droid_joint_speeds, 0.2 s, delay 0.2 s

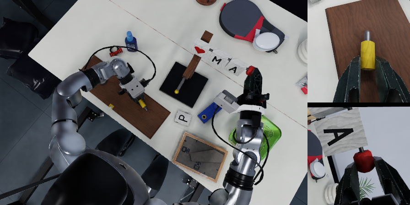R joints -65 -62 33 14 -20 -9 15, 448 -136 305, 89 45 0, 0 1 100, 23. L joints -54 55 -59 29 -30 -19 -77, 257 107 29, -22 -70 -68, -95 30 0, 15. Camera 137 -44 833, 18 13 -98, 59 -81 0

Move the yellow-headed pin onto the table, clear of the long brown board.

[0.22, -0.25, -0.06, -0.29, 0.27, 0.02, 0.33, 1.00, 0.43, 0.53, 0.17, -0.77, -0.45, 0.81, 1.09, 1.00]
